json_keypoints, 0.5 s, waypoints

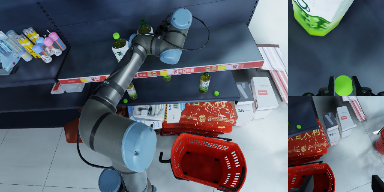R 375 -370 125, 50 -1 -86, 1 -100 1, 88. L 720 239 47, 40 32 -86, 91 -28 32, 29. Camera 71 0 674, 42 35 -83, 38 -91 -19
{"right": {"points": [314.9, -369.2, 228.8, 375.0, -316.5, 124.5, 375.7, -424.0, 125.9]}, "left": {"points": [671.7, 200.5, 149.8, 742.3, 231.9, 54.8, 697.7, 245.7, 39.0]}}

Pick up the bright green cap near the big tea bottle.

{"left": {"points": [613.5, 121.6, 166.8, 715.0, 134.6, 103.3, 702.8, 136.8, 87.4]}}
